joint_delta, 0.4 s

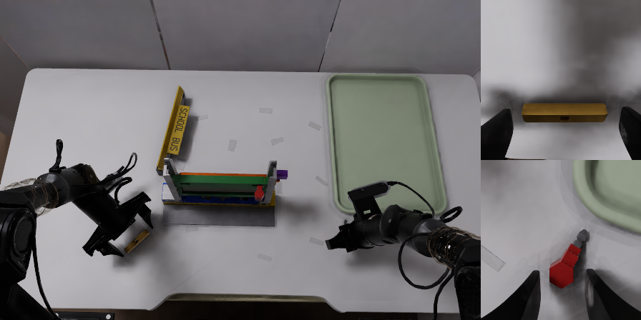R joints 8 95 -26 26 17 -36, 221 -245 25, 14 16 -98, 34 -94 -10, 31. L joints -3 108 -41 -25 46 -29, 204 231 22, -27 -30 -91, 74 -67 1, 80. Camera 32 2 929, 37 0 -93, 2 -100 1

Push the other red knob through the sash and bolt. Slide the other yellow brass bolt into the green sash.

R503518501528487472501 L495513503495490514501
